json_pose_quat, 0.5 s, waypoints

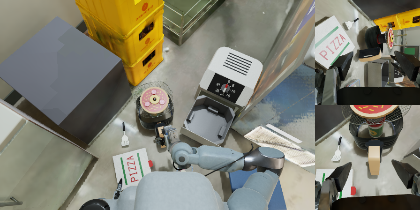R 371 13 269, 49 25 -83, 33 -94 -9, 79. L 107 226 310, 88 -6 -47, 45 -23 86, 79. Camera 74 31 1449, 37 2 -93, 2 -100 -1
{"right": {"position": [0.371, 0.013, 0.269], "rotation": [0.090, -0.946, -0.148, -0.275], "gripper": 0.079}, "left": {"position": [0.107, 0.226, 0.310], "rotation": [0.339, 0.682, 0.520, 0.387], "gripper": 0.079}}

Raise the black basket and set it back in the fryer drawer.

{"right": {"position": [0.397, 0.019, 0.279], "rotation": [0.039, -0.949, -0.123, -0.289], "gripper": 0.080}, "left": {"position": [0.107, 0.226, 0.311], "gripper": 0.080}}
